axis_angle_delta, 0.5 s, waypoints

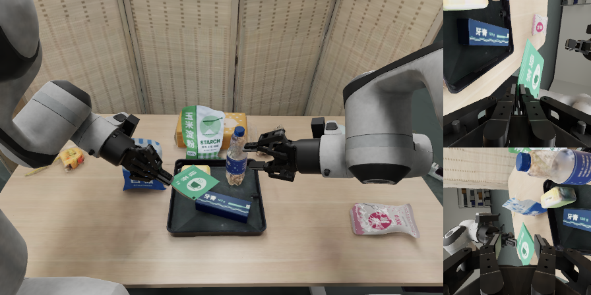R 384 -39 260, 29 88 -38, -12 -36 -93, 46. L 358 169 196, -24 -85 -47, -4 -47 88, 4. Camera -73 26 722, 72 1 -69, 5 -100 3

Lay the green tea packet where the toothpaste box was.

right position: 0.4 2.1 -0.1; rotation: 0.22 0.40 -0.89 0.4; gripper: 4.6
left position: 2.1 -2.8 1.1; rotation: -0.55 0.17 0.82 19.3; gripper: 0.0
